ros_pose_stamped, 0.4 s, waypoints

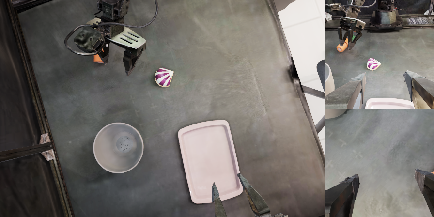R 174 -150 68, 30 57 -77, 66 -71 -26, 65. L 13 179 243, 2 -98 -21, -100 -2 1, 46. Camera 98 30 745, -1 -5 -100, -96 29 0
right_pose: {position: {x: 0.1738, y: -0.1500, z: 0.0683}, orientation: {x: -0.890, y: -0.305, z: -0.248, w: 0.233}}
right_gripper: {position: 0.0650}
left_pose: {position: {x: 0.0132, y: 0.1790, z: 0.2425}, orientation: {x: 0.557, y: -0.541, z: 0.447, w: 0.444}}
left_gripper: {position: 0.0463}

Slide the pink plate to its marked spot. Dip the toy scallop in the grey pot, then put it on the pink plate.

right_pose: {position: {x: 0.1140, y: -0.1360, z: 0.0812}, orientation: {x: -0.844, y: -0.331, z: -0.320, w: 0.274}}
left_pose: {position: {x: 0.0281, y: 0.1755, z: 0.2030}, orientation: {x: 0.607, y: -0.611, z: 0.383, w: 0.334}}
left_gripper: {position: 0.0450}
